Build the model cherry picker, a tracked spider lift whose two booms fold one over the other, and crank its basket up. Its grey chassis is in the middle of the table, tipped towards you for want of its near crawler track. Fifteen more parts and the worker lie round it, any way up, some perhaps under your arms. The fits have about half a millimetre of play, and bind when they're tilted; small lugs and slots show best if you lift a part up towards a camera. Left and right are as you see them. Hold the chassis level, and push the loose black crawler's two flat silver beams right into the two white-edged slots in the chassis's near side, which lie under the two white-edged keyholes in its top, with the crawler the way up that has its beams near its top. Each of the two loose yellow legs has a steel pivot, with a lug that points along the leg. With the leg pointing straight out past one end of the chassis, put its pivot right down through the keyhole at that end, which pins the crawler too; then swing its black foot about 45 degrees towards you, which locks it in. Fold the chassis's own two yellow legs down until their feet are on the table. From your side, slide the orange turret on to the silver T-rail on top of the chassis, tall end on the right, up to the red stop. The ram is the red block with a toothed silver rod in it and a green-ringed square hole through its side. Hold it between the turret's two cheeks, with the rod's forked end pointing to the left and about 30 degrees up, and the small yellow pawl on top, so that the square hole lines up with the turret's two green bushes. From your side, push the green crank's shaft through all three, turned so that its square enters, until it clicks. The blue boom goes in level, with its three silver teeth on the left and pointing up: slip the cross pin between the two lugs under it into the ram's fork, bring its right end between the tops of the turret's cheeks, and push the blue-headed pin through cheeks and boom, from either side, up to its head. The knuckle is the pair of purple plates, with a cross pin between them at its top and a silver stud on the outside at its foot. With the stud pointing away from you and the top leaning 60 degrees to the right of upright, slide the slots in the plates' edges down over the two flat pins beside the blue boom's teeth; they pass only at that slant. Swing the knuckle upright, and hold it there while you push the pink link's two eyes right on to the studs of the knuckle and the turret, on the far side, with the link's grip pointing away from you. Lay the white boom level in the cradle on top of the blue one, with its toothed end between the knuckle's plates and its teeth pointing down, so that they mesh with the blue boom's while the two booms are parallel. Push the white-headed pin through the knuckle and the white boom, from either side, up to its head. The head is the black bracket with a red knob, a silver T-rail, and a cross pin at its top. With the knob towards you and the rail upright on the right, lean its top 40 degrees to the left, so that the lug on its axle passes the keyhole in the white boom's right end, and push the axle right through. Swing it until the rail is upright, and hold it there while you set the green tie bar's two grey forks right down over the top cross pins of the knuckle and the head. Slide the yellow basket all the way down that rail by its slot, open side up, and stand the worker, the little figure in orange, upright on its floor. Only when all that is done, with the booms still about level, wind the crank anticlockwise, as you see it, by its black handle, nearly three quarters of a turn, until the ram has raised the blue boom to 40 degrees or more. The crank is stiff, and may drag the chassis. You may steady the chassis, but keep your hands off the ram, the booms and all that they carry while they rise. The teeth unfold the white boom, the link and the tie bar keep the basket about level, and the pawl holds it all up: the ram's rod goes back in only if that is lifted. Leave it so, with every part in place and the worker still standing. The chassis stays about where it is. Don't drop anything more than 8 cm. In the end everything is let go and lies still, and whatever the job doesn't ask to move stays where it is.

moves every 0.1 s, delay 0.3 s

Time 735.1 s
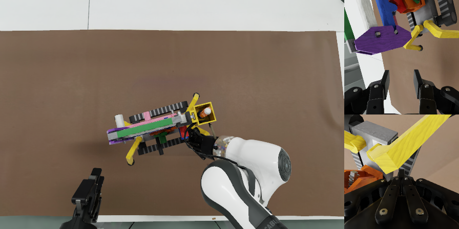C584 R513671246445582515538541417000e588549155 L453621225502565576482575437039e392572076

L521508498505513523500
L521509499505513524500
L521509500504512524500
L521508502504512524500
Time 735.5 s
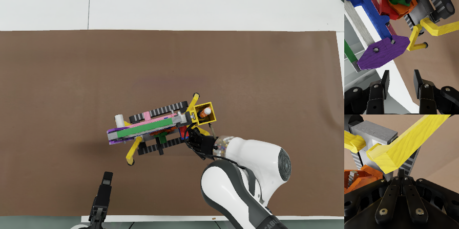C584 R513671246445582515538541417000e588549155 L458623223500559581456572447039e393573075

L522508503504511524500
L524508504503511524500
L526509504503510525500e524487513
L527510504502510525500
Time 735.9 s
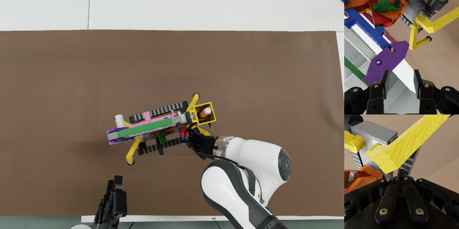C584 R513671246445582515538541417000e588549155 L462625221497553585433562459039e396574074

L527511503501509525500
L526512503500509525500
L525512503501508526500
L524512503501507526500
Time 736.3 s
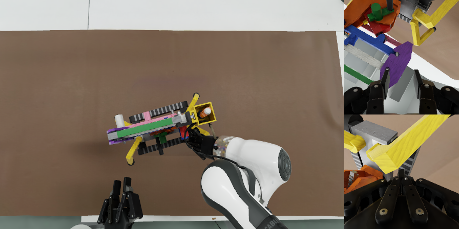C584 R513671246445582515538541417000e588549155 L467626220494546589415544472039e400574074

L524512503501506526500
L524512503501506526500
L524512503500505527500e524483522
L524513503500505527500e523482523
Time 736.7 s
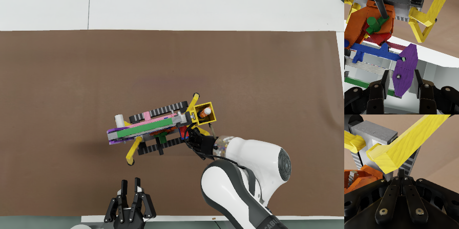C584 R513671246445582515538541417000e588549155 L472629219492540591404521482039e405573075

L524514502499505526500
L525516502499505526500
L524516503499504526500
L523516503499504526500
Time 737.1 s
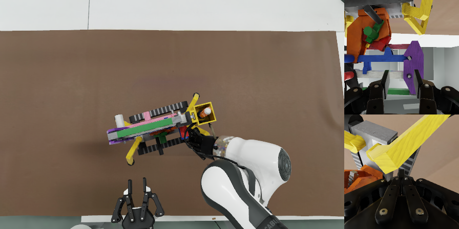C584 R513671246445582515538541417000e588549155 L476631219488533594401493490039e410573077

L523516503499503526500
L523516503499503526500
L523516503499503526500
L523516502498503526500e526485528
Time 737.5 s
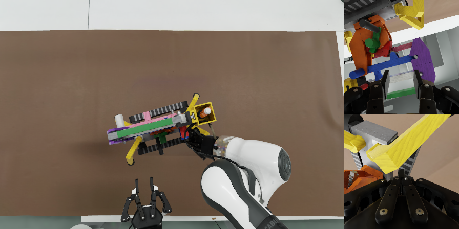C584 R513671246445582515538541417000e588549155 L480634219485527595406466495039e415572079

L522517502498502526500e526485529
L522517502498501526500
L522519502497501525500
L522519503497501525500
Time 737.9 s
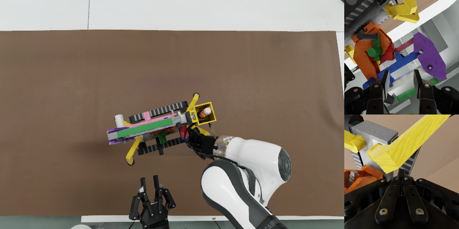C584 R512671246445582515538541417000e588549155 L483637219482519597420440497039e422572082

L521518503497500525500
L520517503497500525500
L519517502497500525500
L519517502497500525500
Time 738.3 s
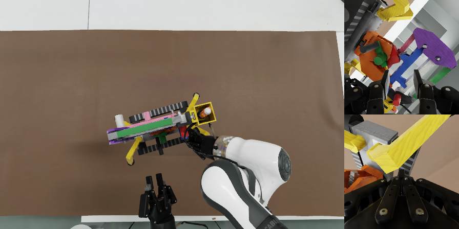C584 R512671246445582515538541417000e588549155 L486642220479513597440420498039e428572085

L518518502497499525500
L518519502498499525500
L518520504498498525500
L518521505499498525500
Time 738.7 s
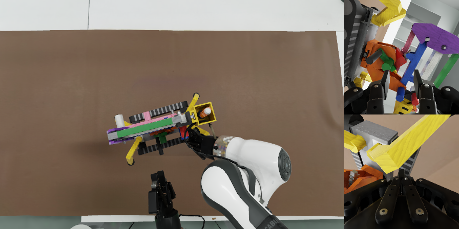C584 R512671246445582515538541417000e588549155 L488647221476507597466406498039e436574088

L516521508499498518500
L515518510500499512500
L514515510501500506500
L514512508502500504500
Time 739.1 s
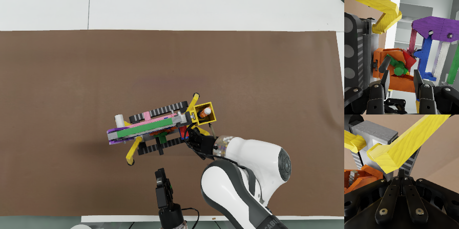C584 R512671246445582515538541417000e588549155 L490654222474503596492400501039e442577091

L515511506
L515510505
L515510505501501501500
L515511506
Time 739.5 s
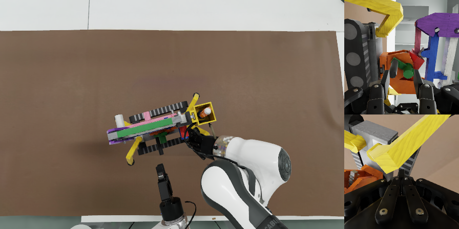C584 R512671246445582515538541417000e588549155 L489658225472500596499400500039e447580092

L516512506
L516510505e511507507
L517508504
L517506502
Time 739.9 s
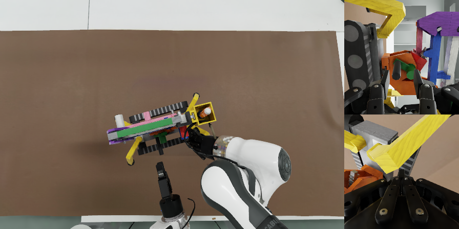C584 R513671246445582515538541417000e588549155 L489660226472498596501400499039e450583093

L516505501
L516504500499501497500
L516504500499501497500
L513504500
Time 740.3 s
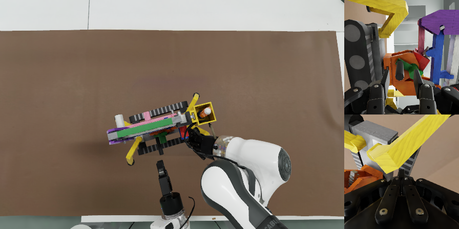C584 R513671246445582515538541417000e588549155 L489661227472498596503400499039e451584093

L508503501
L503502501
hold
L498500499
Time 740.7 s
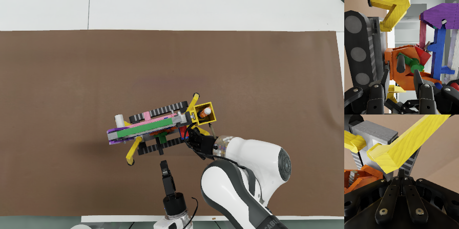C584 R513671246445582515538541417000e588549155 L493662227473499596501400500039e452584094

L498500498
L498500498
R500503500 L495500508
R500506500 L491500519
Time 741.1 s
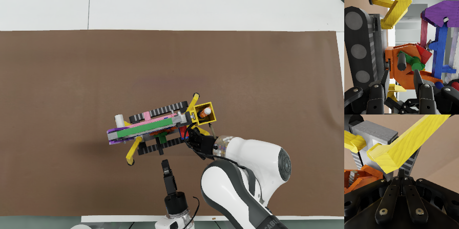C584 R513671246445582515538541417000e588549155 L493662227473499596500400500039e453584095

R500506500 L492500519
R500507500 L491499524
R500507500 L493498525
R500507500 L494497524
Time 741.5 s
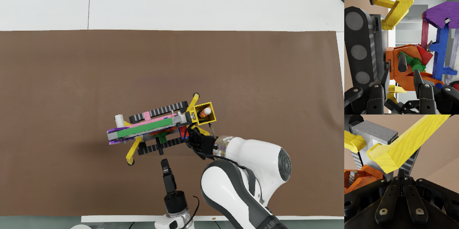C584 R513671246445582515538541417000e588549155 L492662230472500596499400500039e454584096

R500507500 L496496522502502501500
R499507500 L498496518502502501500
R499507501 L500496512502502501500
R499507501 L502495507501503501500
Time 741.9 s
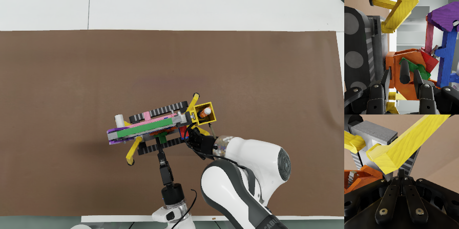C584 R513672246445582515538541417000e588549155 L489663236471501596499400501039e456585098

R499505502 L504495505501503501500
R498504503 L504495504501502501500
R498505504 L503495503
R498506504 L503495503
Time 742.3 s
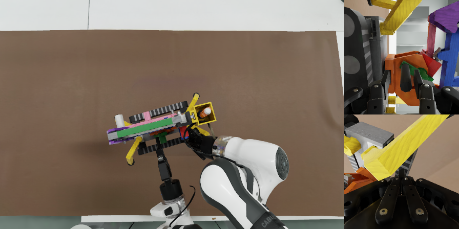C584 R513674245445583514539540417000e587549156 L489663238472501596499400501039e457586099

R498508504 L503495503
R498511504 L502496502
R498511504 L501498501
R498511504
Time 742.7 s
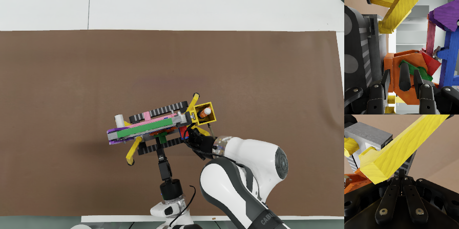C584 R513675245445582514539540417000e587549157 L489662239472500596500400500039e457586099

R499511503
R499511503
R499511503
R499511503
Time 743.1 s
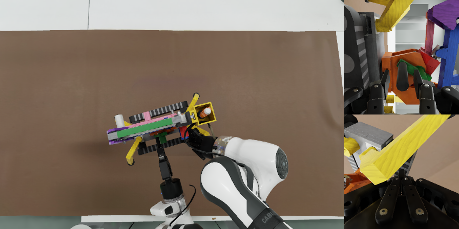C584 R513675245444582514539541417000e587549157 L489662239473500596500400500039e457586099

R499511502
R499511502
R499511501 L499500500500500500461
R499511501 L499500500500500500461
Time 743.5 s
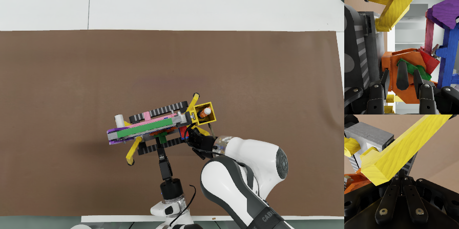C584 R513675246444581515538541417000e587549157 L490662239473500596500400500039e457587099

R499511501 L499500500500500500463
R499511501 L499500500500500500479
R500511501 L499500500500500500484
R499511501 L499500500500500500484
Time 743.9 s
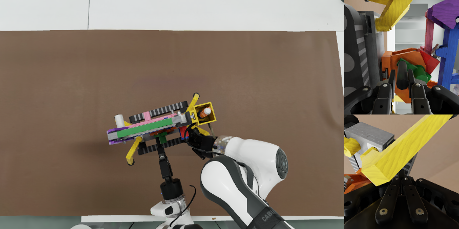C584 R513675246444581515538541417000e587550157 L490662239473500596500400500016e457587099

R499511501 L499500500500500500484
R500511501
R500511501
R500511501
R500511501
R500511501
R500511501
R500511501
R500511501
R500511501
R500511501
R500511501
R500511501
R500511501 L504501500
R500511501 L508502500
R500511501 L513504500
R500511501 L518505501
R500511501 L522505502
R500511501 L525505503
R500511501 L526503504
R500511501 L527501505
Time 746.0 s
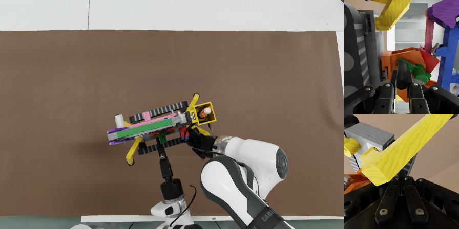C584 R513675246444581515538541417000e587550157 L491662239474500597500400499016e458587099

R500511501 L528498506
R500511501 L528495506
R500511501 L528492506
R500511501 L528489506
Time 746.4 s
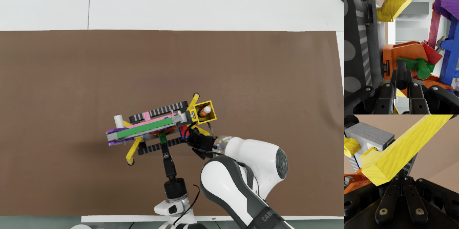C584 R513675246444581515538541417000e587550157 L494663240474500597499400500016e459588100

R500511501 L529486507
R500511501 L529483507
R500511501 L526480507
R500511501 L524478507
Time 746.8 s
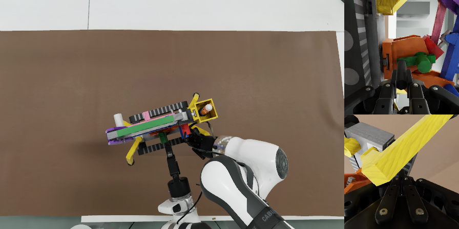C584 R513675246444581515538541417000e587550157 L498662241474501597499400501016e460588102

R500511501 L522474506
R500511501 L521471506
R500511501 L518468506
R500511501 L516465506
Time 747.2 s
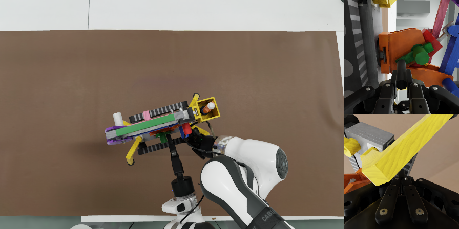C584 R513675246444581515538541417000e587550157 L500661242475501597499400501016e460588102

R500511501 L511464505501498501490
R500511501 L506465504501497502490
R500511501 L501466503501497502490
R500511501 L497467502500497502490
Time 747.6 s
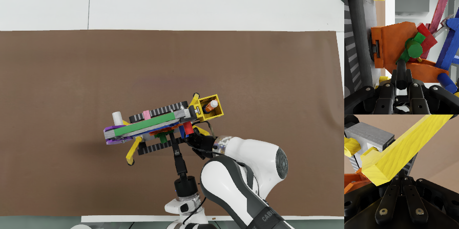C584 R513675246444581515538541417000e587550157 L504657243476500597499400500016e460588103

R500511501 L493467502500497502490
R500511501 L489469501500497502490
R500511501 L485473500500497502490
R500511501 L482475499500497502490
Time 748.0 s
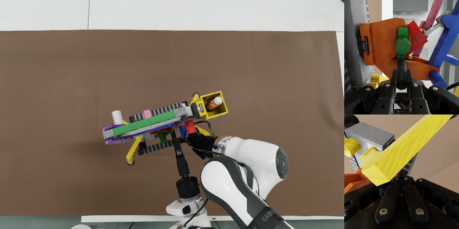C584 R513675246444581515538541417000e587550157 L504652243476500597499400499016e459586102

R500511501 L479477499500497502490
R500511501 L476478498500497502490
R500511501 L474481498500496502490
R500511501 L472483498500496501490
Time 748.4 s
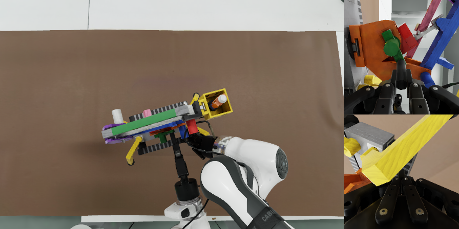C584 R513675246444581515538541417000e587550157 L503648242476500597499400499016e456584101

R500511501 L471487498499496501490
R500511501 L469490497499495500490
R500511501 L467492497500495500490
R500511501 L467494497500495500490
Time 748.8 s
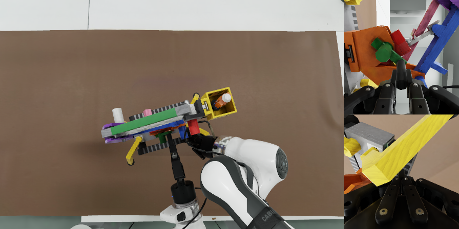C584 R513675246444581515538541417000e587550157 L500645242478499597500400499016e453581099

R500511501 L469497497499495500490
R500511501 L470499497499495500490
R500511501 L471501498499495499490
R500511501 L471503498499495499490
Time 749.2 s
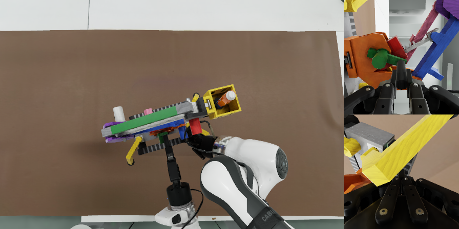C584 R513675246444581515538541417000e587550157 L496644240478498598501400498016e451580098

R500511501 L473503498498495500490
R500511501 L475503499498494500490
R500511501 L477503499498495500490
R500511501 L479503500498495500490
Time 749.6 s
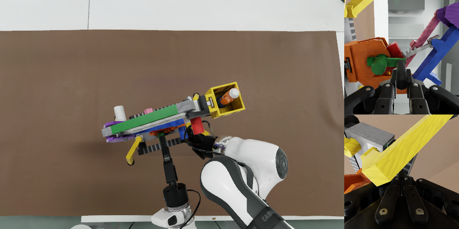C584 R513675246444581515538541417000e587550157 L494644240478498597500400498016e450580096

R500511501 L479503500498495500490
R500511501 L479503500498495500490
R500511501 L479503500498495500490
R500511501 L479503500498495500490
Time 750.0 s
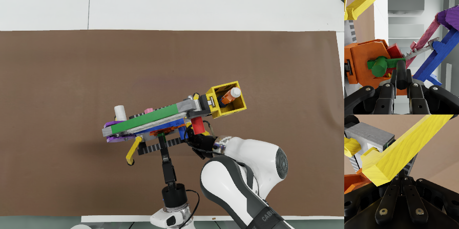C584 R513675246444581515538541417000e587550157 L493644240478497597501400498016e450580096

R500511501 L479503500498495499490
R500511501 L476506501498495499490
R500511501 L473508501498495500490
R500511501 L469511500498495500490
R500511501 L466513499498494500490
R500511501 L465516498497494500490
R500511501 L464518498497494500490
R500511501 L465520498497494500490
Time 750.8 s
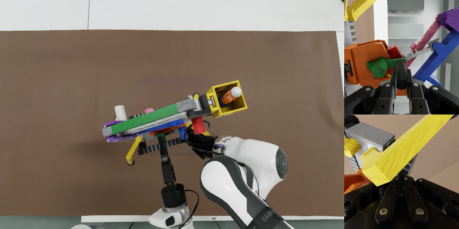C584 R513675246444581515538541417000e587550157 L492644239478497598500400497016e450580096

R500511501 L466523497497495500490
R500511501 L468525497497495500490
R500511501 L469527497497495500490
R500511501 L472528497497495500490
